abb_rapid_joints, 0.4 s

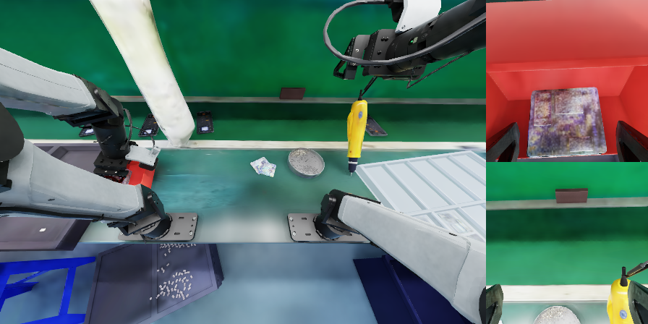R joints -18 52 65 -49 -16 -10, 277 -270 304, 82 3 -57, 2 -100 -2, 98. L joints 28 76 40 -48 -24 108, 157 390 57, -10 40 -91, -98 -20 2, 76. Camera -87 1 425, 61 0 -80, 0 -100 0
T_ROB_R: MoveAbsJ [-17.7,52.4,65.0,-48.6,-16.2,-10.1], vmax, fine, tool0;
T_ROB_R: g_MoveTo 98.2;
T_ROB_L: MoveAbsJ [27.9,76.2,40.3,-48.3,-23.6,107.8], vmax, fine, tool0;
T_ROB_L: g_MoveTo 75.9;

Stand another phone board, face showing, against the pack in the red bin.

T_ROB_L: MoveAbsJ [20.7,68.8,46.8,-66.6,-16.4,96.2], vmax, fine, tool0;
T_ROB_L: g_MoveTo 76.4;
